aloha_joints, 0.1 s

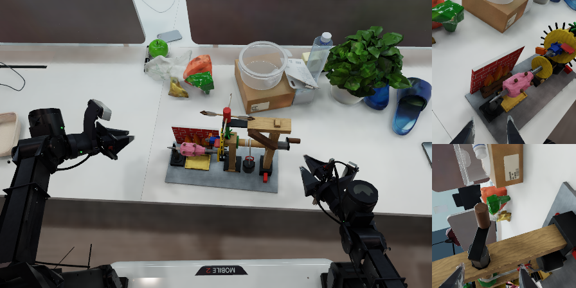R joints 1 43 15 11 -21 93, 290 -230 164, 88 38 -29, -33 6 -94, 41. L joints 13 81 71 -46 54 35, 352 236 244, 49 -71 -51, -70 -66 26, 25. Camera -20 -14 863, 48 3 -88, -2 -100 -4
[0.228, 1.420, 1.240, -0.809, 0.945, 0.603, 0.28, 0.026, 0.753, 0.259, 0.199, -0.373, 1.623, 0.47]

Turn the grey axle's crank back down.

[0.228, 1.420, 1.240, -0.809, 0.945, 0.603, 0.30, -0.007, 0.697, 0.257, 0.130, -0.407, 1.603, 0.48]
